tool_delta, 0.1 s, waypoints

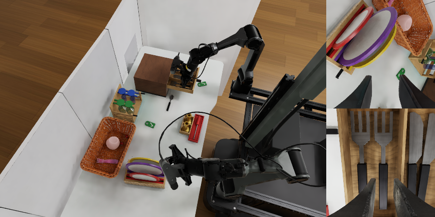R 120 982 776, -15 99 5, 29 -1 96, 18. L 22 844 257, -58 74 33, -39 -61 69, 30. Camera 1107, 0 85 52, 100 0 0

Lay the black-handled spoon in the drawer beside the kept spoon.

R510487462504498476498 L500500500501500500501
